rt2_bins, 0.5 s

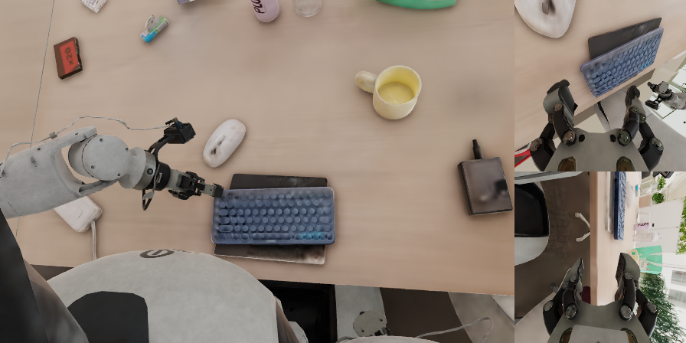R 11 -222 48, 71 57 -42, 49 2 87, 61. L 267 108 95, -8 -48 -87, -16 -86 49, 92. Camera 137 -201 859, 21 24 -95, 4 -97 -24

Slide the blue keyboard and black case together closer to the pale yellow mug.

0 128 128 128 128 128 128 124 115 128 122 127 129 129 63
